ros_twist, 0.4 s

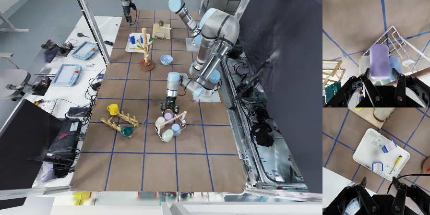R 802 -367 229, -1 1 -100, -51 86 1, 83. L 374 718 141, 6 57 -82, -96 25 11, 74. Camera 447 1137 1015, -2 -49 -87, -100 -1 3

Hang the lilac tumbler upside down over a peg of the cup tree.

right_twist: {linear: {x: 0.000, y: 0.000, z: 0.000}, angular: {x: 0.00, y: 0.00, z: 0.00}}
right_gripper: {position: 0.084}
left_twist: {linear: {x: -0.001, y: 0.000, z: -0.001}, angular: {x: 0.00, y: 0.01, z: 0.00}}
left_gripper: {position: 0.034}
